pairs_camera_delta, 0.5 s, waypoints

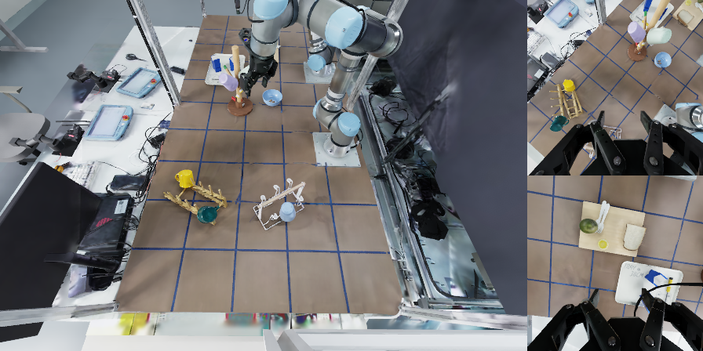R -181 -1150 1463, -2 50 86, 15 86 -49, 83. L -28 -317 772, -15 32 94, 77 -55 31, 72. Camera 1015, 3 -49 -87

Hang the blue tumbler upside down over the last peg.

R: position x=+0 y=+0 z=+0 rotation rx=+0.0 ry=+0.0 rz=+0.1 grip=+1 | L: position x=+140 y=+86 z=-109 rotation rx=+14.1 ry=+3.9 rz=+1.2 grip=-1
